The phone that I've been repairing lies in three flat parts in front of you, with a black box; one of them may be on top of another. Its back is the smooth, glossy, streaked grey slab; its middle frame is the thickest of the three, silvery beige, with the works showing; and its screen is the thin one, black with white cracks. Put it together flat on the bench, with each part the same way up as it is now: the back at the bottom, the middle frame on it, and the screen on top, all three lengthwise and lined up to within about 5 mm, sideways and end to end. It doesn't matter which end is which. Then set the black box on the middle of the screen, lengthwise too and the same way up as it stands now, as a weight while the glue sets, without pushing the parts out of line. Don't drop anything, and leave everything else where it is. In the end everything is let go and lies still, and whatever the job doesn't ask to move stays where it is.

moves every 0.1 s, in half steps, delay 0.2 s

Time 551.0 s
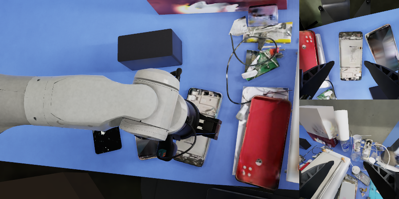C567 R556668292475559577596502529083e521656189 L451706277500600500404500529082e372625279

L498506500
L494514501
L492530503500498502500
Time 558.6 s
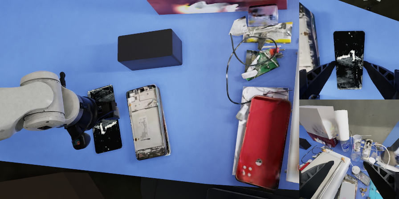C567 R556668292475559577596502529083e521656189 L390717285498600500402498483072e336606253

L498502498
L498502498
L498502498
L498490498
L498478498
L512448498
L526426499
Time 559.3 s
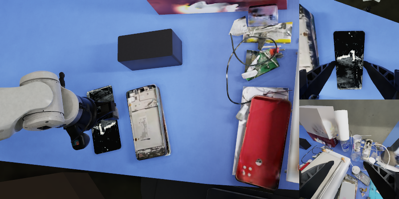C567 R556668292475559577596502529083e521656189 L389717284497600499402497482072e335605252

L566438497
L594458492
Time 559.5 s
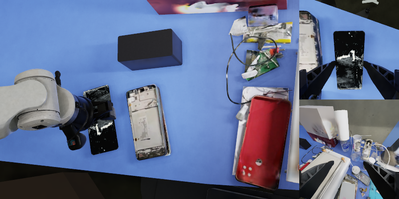C567 R556668292475559577596502529083e521656189 L390711284496600499402496482072e335604251

L601482487
L591498488
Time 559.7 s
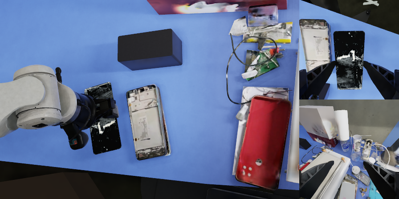C567 R556668292475559577596502529083e521656189 L397706283496600499402496482072e336604254

L561510489e532534535
L534516496e521526517
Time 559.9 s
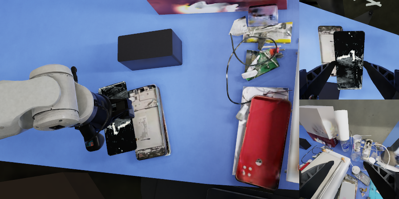C567 R556668292475559577596502529083e521656189 L407704282497600499402497482072e340607260

L512512500
L506502501
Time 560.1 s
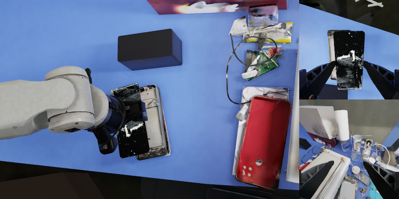C567 R556668292475559577596502529083e521656189 L413706281497600499402497483072e343610263

hold
hold
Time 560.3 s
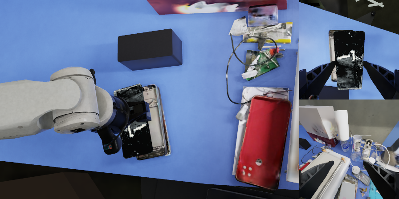C567 R556668292475559577596502529083e521656189 L414706281497600499402497483072e344611264

L516502499
L532506498
L534516498
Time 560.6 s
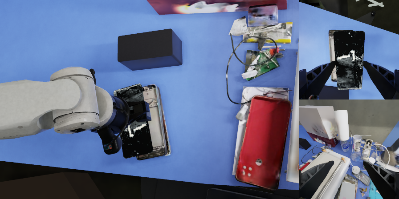C567 R556668292475559577596502529083e521656189 L414707281497600499402497482072e345611265

L526522498
L512520500
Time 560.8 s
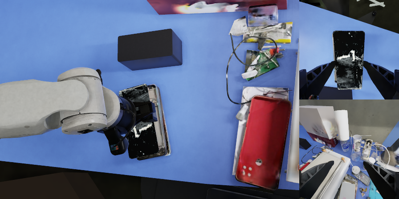C567 R556668292475559577596502529083e521656189 L418708281497600499402497483072e347613267

L502518500
L500510502502500500514
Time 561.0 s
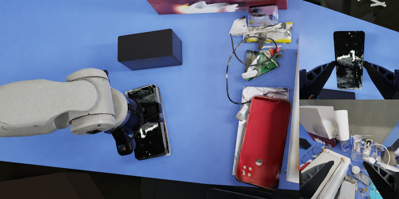C567 R556668292475559577596502529083e521656189 L420710281497600499402497483072e349614268

L502502500500500500511
L500500498500500498508
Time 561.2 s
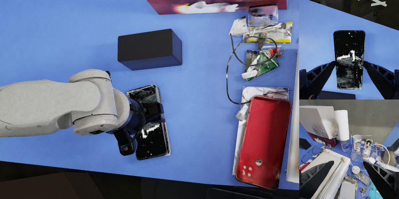C567 R556668292475559577596502529083e521656189 L420711281497600500402497482074e350615268

hold
hold
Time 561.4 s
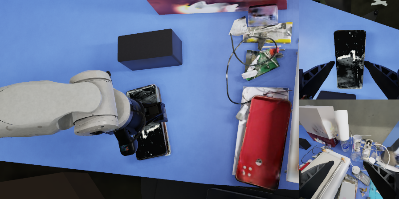C567 R556668292475559577596502529083e521656189 L420711281498600500402498482081e350615268

hold
hold
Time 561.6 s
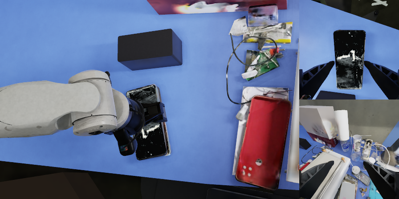C567 R556668292475559577596502529083e521656189 L420712281498600500402498482082e349615268

L502482500
L500464502
L503430518500486500500
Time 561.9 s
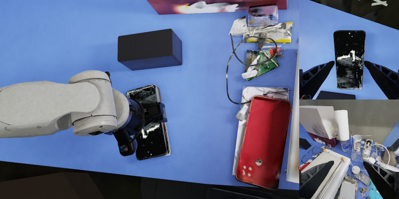C567 R556668292475559577596502529083e521656189 L420711280498600499402498482082e349615268

L505408528500474500500
L509416553504458497500
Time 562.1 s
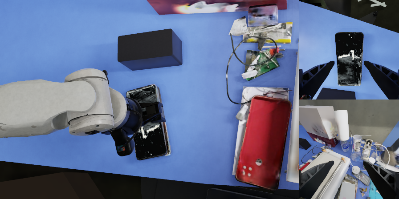C567 R556668292475559577596502529083e521656189 L420706280498600499402497481082e348613268

L508434568504442497500
L505458578502434500500
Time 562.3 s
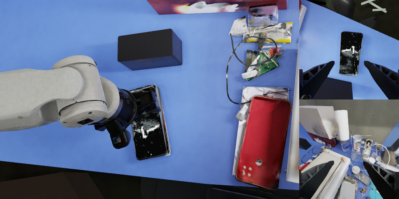C567 R556668292475559577596502529083e521656189 L421697284498600498405497469082e348610268

L510474581502432500500e523486526
L508488582502430500500e527488528
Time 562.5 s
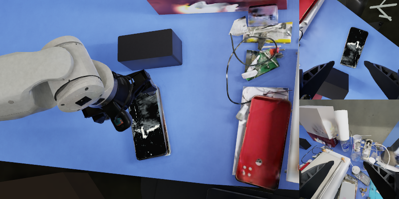C567 R556668292475559577596502529083e521656189 L421692291499600499414498449082e348609269

L504496584504428499500
L504500583502428500500
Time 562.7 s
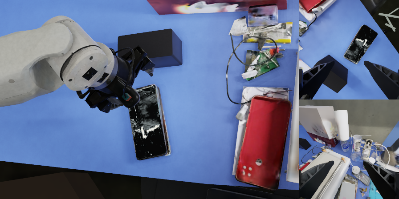C567 R556668292475559577596502529083e521656189 L423690298499600498430498429082e351608272

L506502580502428500500
L507506574502436500500
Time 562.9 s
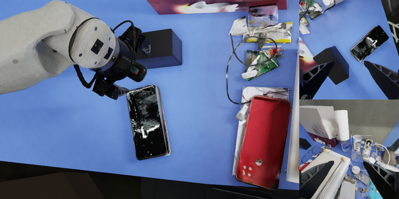C567 R556668292475559577596502529083e521656189 L423689307500600499450499413082e354608274

L505510566500442500500
L502512546500460500500e525504516
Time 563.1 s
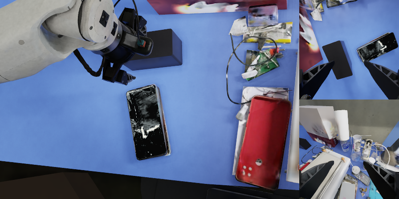C567 R556668292475559577596502529083e521656189 L424690314500600500473500404082e357610277

L501514530500474500500e516500509
L496508515500488500500
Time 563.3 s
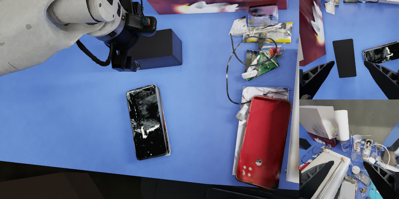C567 R556668292475559577596502529083e521656189 L425691320500600500491500400082e360612278

L499502506
hold
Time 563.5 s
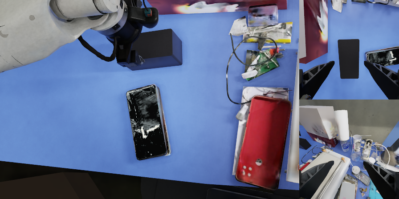C567 R556668292475559577596502529083e521656189 L425692322500600500498500400082e362612279

hold
hold
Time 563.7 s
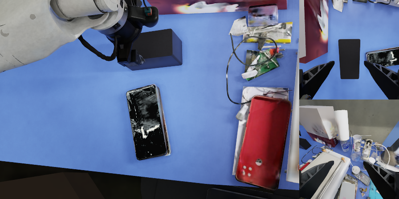C567 R556668292475559577596502529083e521656189 L425692323500600500499500400082e362612279

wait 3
L498508498
L497516496500498500500
L495532497
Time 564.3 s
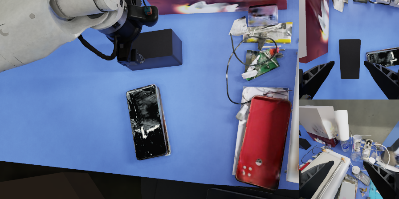C567 R556668292475559577596502529083e521656189 L425692323500600500499500400082e362612279

L498544498
L499546496
